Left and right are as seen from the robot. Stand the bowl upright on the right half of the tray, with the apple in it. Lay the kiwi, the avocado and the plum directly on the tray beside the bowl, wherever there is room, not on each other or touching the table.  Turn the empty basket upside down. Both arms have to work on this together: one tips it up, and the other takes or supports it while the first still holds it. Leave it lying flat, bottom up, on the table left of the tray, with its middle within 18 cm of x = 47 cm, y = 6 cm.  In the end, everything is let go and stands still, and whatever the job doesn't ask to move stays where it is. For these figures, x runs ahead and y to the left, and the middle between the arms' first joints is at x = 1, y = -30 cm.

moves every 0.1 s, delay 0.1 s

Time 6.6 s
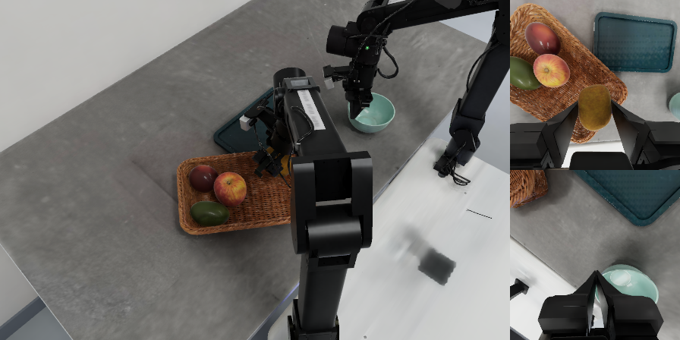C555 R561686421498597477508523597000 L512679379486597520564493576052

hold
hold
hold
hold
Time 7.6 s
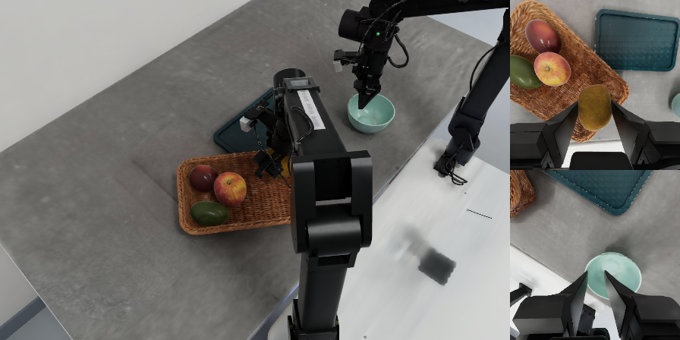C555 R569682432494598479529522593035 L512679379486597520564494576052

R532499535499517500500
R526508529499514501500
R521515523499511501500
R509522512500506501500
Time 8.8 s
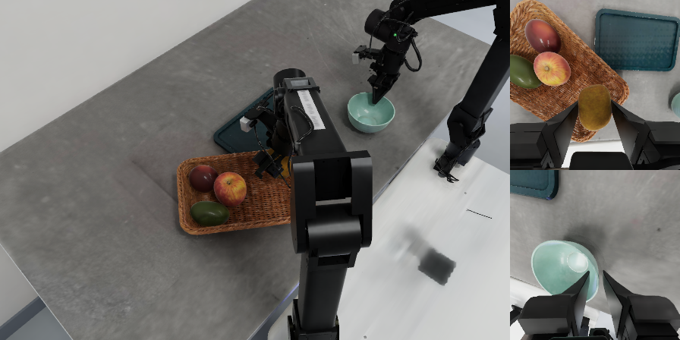C555 R581695444490598481551522583005 L512679379486597520564494576052

R498500499
R498500499
R498500499
R498492499
R498485499
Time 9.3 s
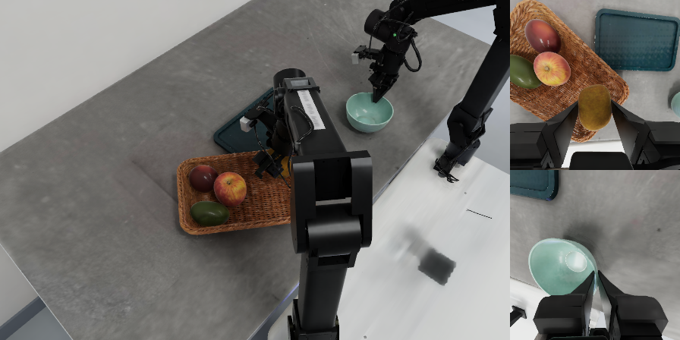C555 R581695444490598481551521583005 L512679379486597520564494576052

R496477499
R495475498
R497484498
R500494497
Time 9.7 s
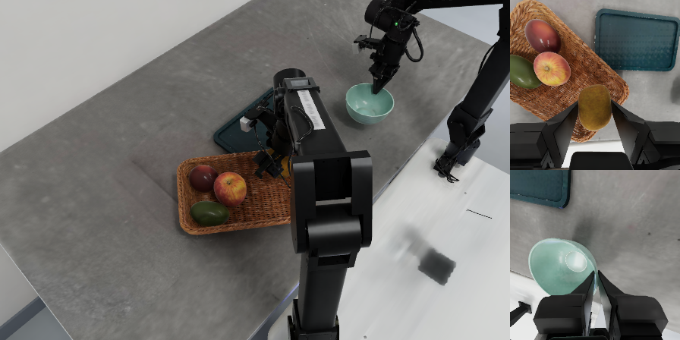C555 R579687444489598482550521584005 L512679379486597520564494576052

R500499497
hold
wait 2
R484498502499499501496 L491502513500503500490
R468498506499498501496 L483504526500505499490
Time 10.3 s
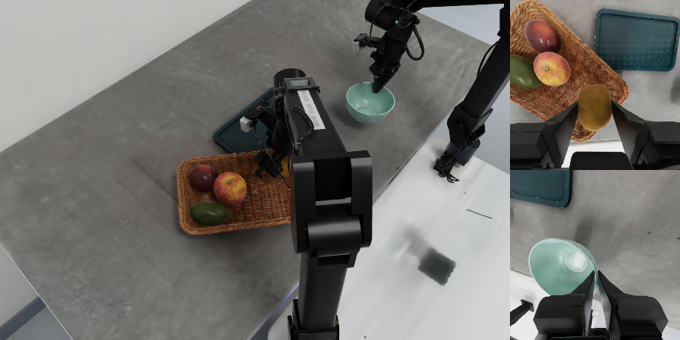C555 R578686444490598481550522584005 L511679381487597520565493576052

R451498510499497501496 L473505538500507500490
R442497512500496501496 L469506544500509500490
R439497511499496501496 L469507546500510500490
R440497510499496500496 L469508545499510500490
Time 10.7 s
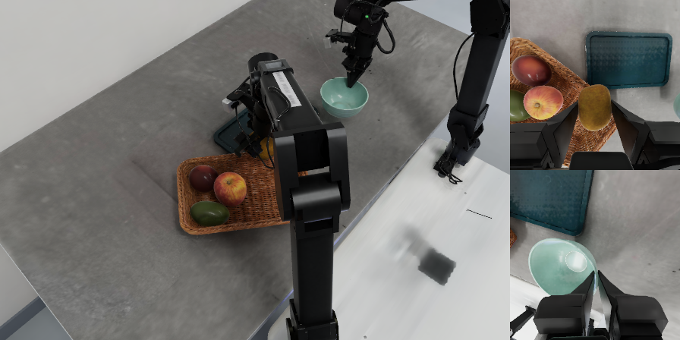C555 R553685450490598481543521587005 L498682401489597522571492570052

R445498509499496500496 L471509541499510500490
R450498508499496499496 L473511537499509500490
R457500508499497499496 L479518529498508500490
R462503507499498499496 L484524523498507500490
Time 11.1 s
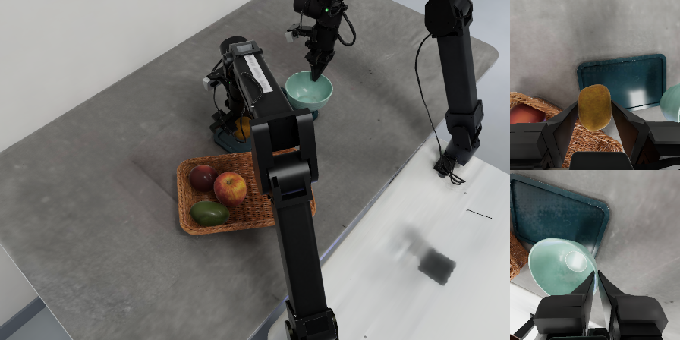C555 R535685454491598481539521590005 L489686414491597523577492563052

R470509505498498499496 L490528514498505499490
R476514504 L493528509499503499490
R485517502499499499496 L496523506
R490518500 L497519506
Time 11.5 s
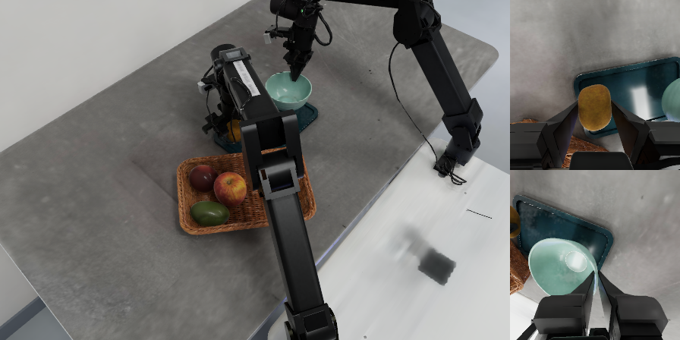C555 R526689456492598479537522590005 L486696418493597521579493561052

R494514500 L498515504
R496512501 L499512502
R498507501500500500526 L499507501500501500514
R499504501499499500526 L499503501500501500514
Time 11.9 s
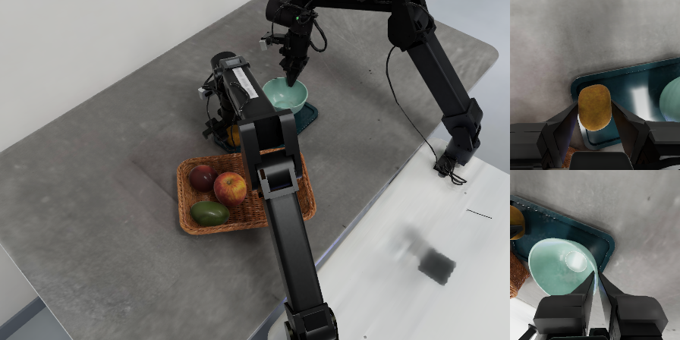C555 R524692456492598480537522590012 L486700419493597522579493560054

R499503500499499500518 L499502500500501500512
R500503500 L500502500
R500504500 L499502500
R500503500
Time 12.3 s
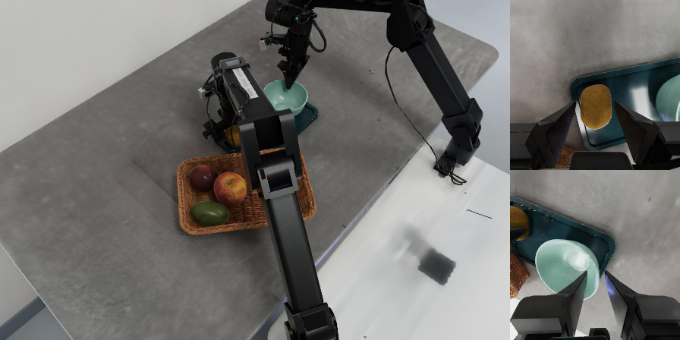C555 R524692456492597479537522590030 L486700419492597522580492560065

R500503500 L500502499
R501504500 L500503499
R500503500 L500502499
R500503501
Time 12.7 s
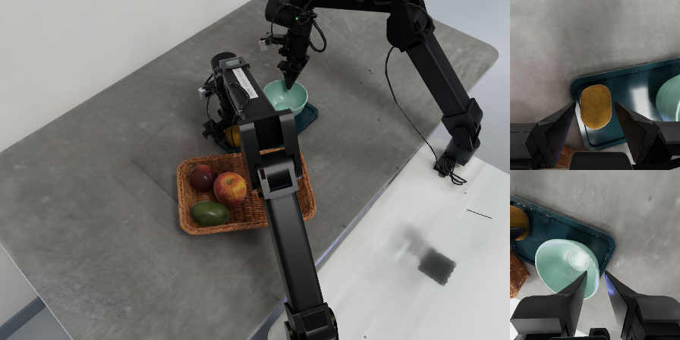C555 R524692456492597479537522590030 L486700419492597522580493560065

R500503501
R500503500
R500503501
R500503501
R500503501
R501504500
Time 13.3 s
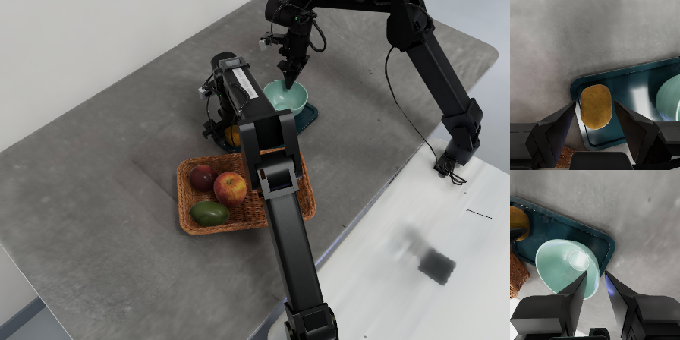C555 R524692456492597479537522590030 L486700419493597522580493560065

R501504500
R500503501
R499502501
R500502501
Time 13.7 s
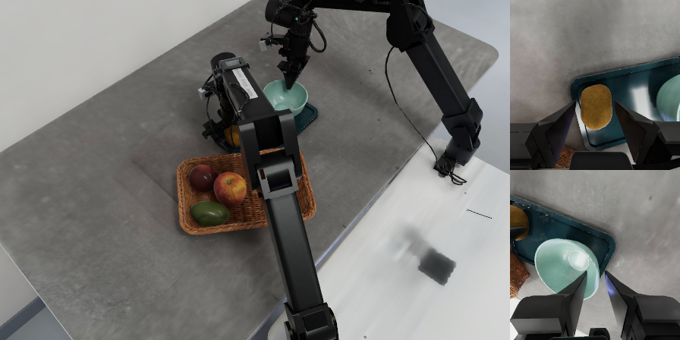C555 R524692456492597479537522590030 L486700419493597522580493560065

R500503500
R500503500
R500503501
R500503501
R500503500
R501503500
R501504500
R500503501
R499502501
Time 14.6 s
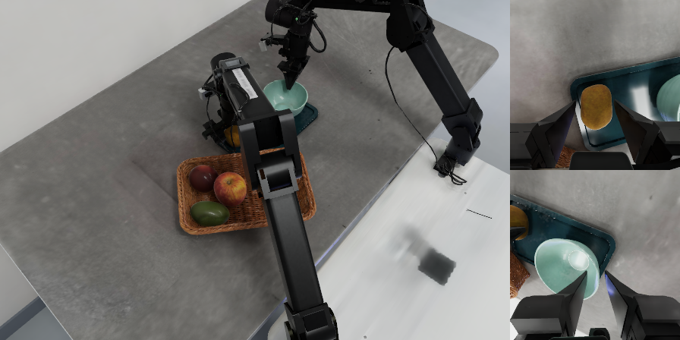C555 R524693456493597479537523590030 L486701419493597522580493560065

R499502501
R500503501
R500503501
R500503501
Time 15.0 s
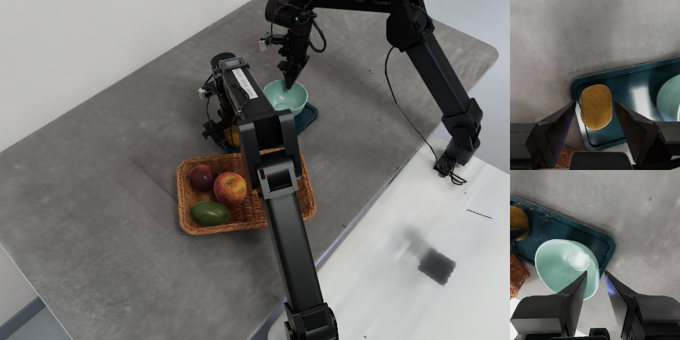C555 R524693456492597479537523590030 L486701419493597522580493560065

R500502500
hold
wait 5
R501489502 L500488497
R503479505 L501476494
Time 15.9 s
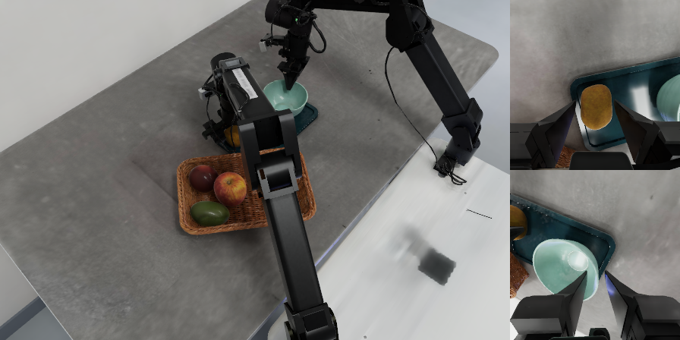C555 R524692456492597479536523590030 L486700419493597521580493560065

R514467506503502502500 L503461481501502501500
R524462505505504504500 L504450470502504503500
R538464502512508511505 L503458454503508505507
R547473500517511516505 L503473443503512507507
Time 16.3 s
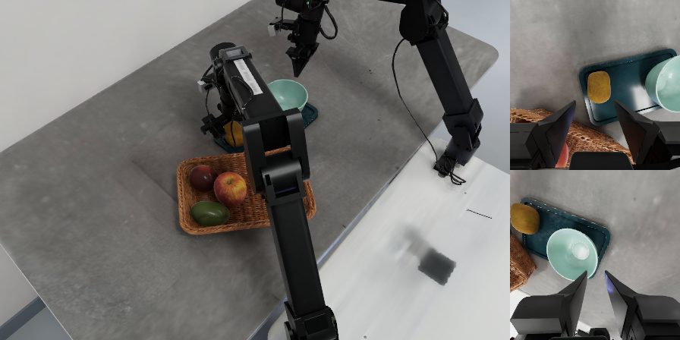C555 R533680456486598485539520590032 L488685407492597523583494556068

R550479500520513519507 L501482439503514509509
R547481502522514520505 L500483441505515510505
R548482501522514520506 L499483442505515510507
R549481501522514521500 L499484444505514510505
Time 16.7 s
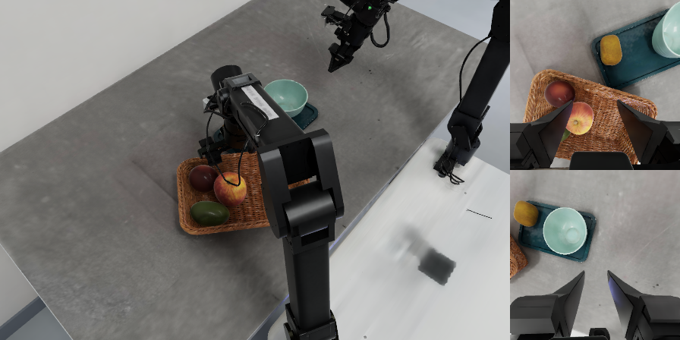C555 R555673453463592512549509587040 L489680381488596527592500540078

R551480501522515521506 L500486455504512509506
R551478500522515521500 L500489465503510507500
R548479500520513519505 L499493483502506504500
R546480499518512517500 L499495495502502502500
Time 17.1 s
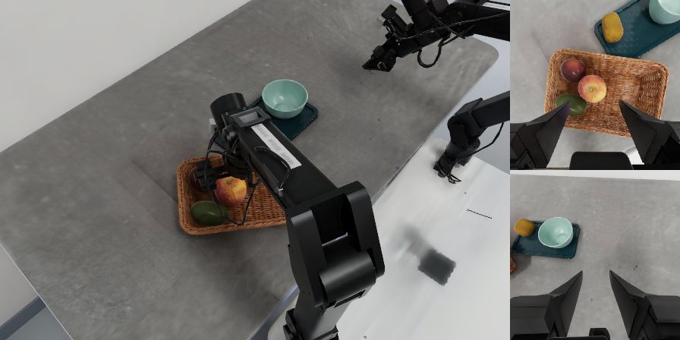C555 R576667451447573542563501577047 L489676366484594531595507529083

R536483498514508514500 L500497500
R527487497511505510500 L500497501
R514492497507502506500 L500496502
R504495498504500502500 L500496502
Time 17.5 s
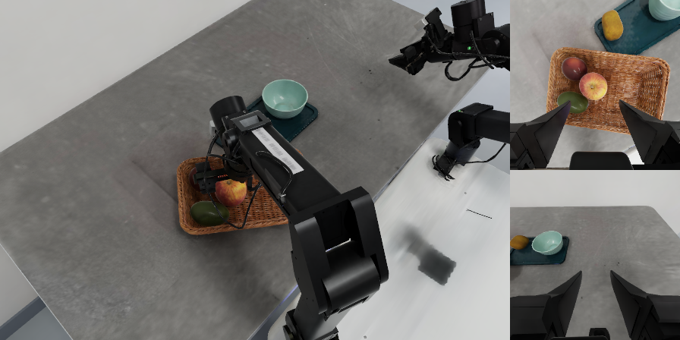C555 R588663450442559557570500571048 L489677366484594531596507529083

R500496500 L500496501
R500496501 L500496501
R500496502 L500496502
R500496502 L500496502
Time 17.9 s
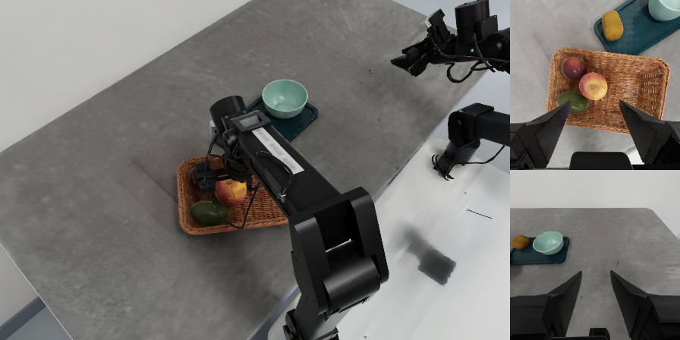C555 R588663449442559556569500572048 L489677366484594531596507529083

R500496502 L500496501
R500495502 L500496501
R500496502 L500496502
R500496501 L500496502
R500496501 L500497501
R501496502 L500497501
R501496502 L500496502
R500496502 L500496502
R500496501 L500496502
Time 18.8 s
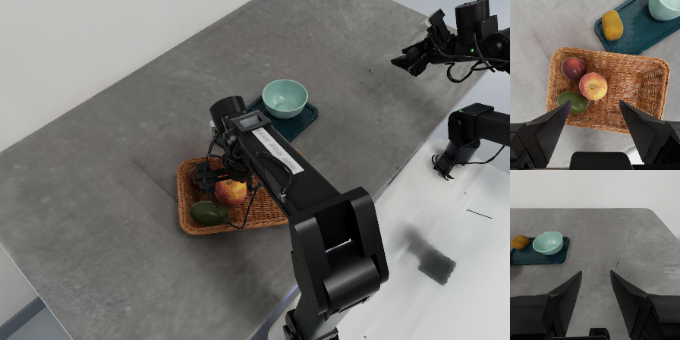C555 R588663449442559556569500572048 L489677366484594531596507529083

R500496502 L500496502
R501496502 L500496502
R501496502 L500496501
R501496502 L500496501
R500496501 L500497501
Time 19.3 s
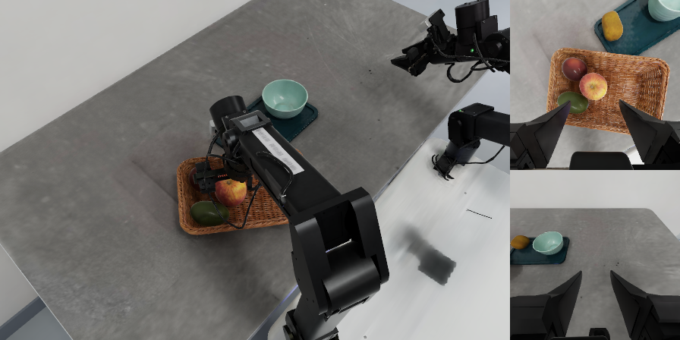C555 R588663450442559557570500572048 L489676366484594531596507529083

R500496501 L500498501
R500496501 L500498501
R500496501 L500498501
R500496501 L500498501
R501496502 L500498501
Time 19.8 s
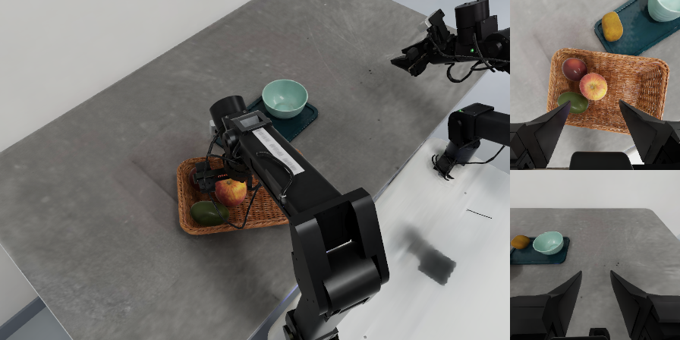C555 R588663449442559556569500572048 L489676366484594531596507529083

R501496502 L500498501
R501496502
R500496501
R500496501
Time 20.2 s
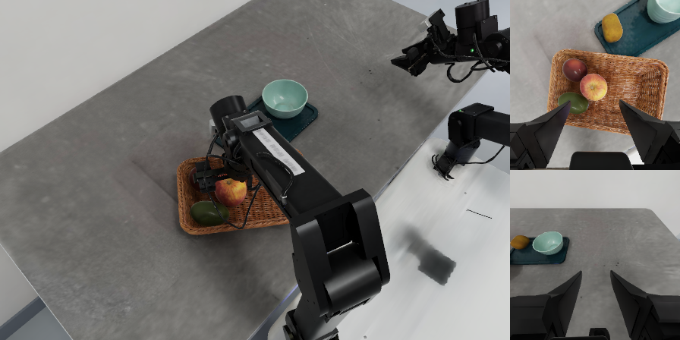C555 R588663450442559556569500572048 L489676367483593532595508529083

R500496501 L499511506497498505500
R501496502 L498523511494496509500
R501496502 L495530512494496508500
R500496501 L491529510496496506500
R500496501 L490524508499497504500
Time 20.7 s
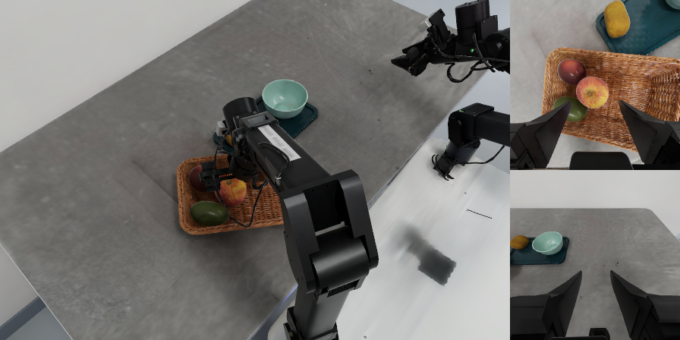C555 R588663450442559557570500572048 L488686370475594525594517530083

R500496501 L492522507
R500496501 L493517506
R500496501 L493515504
R500496501 L495511503
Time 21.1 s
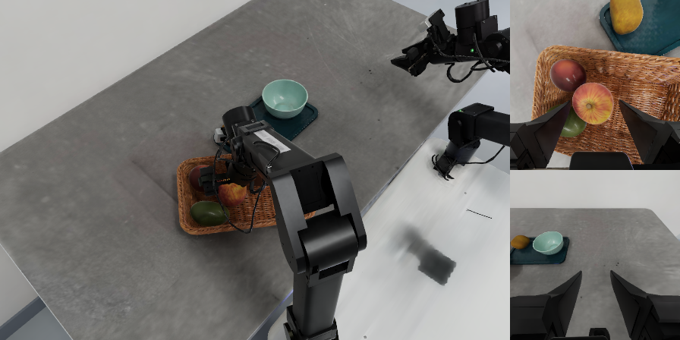C555 R588663450442559556569500572048 L486693373473593525593518532083

R500496501 L496509502
R501496502 L497505501499500501460
R501496502 L498503499499500500460
R501496502 L499502499499501500460
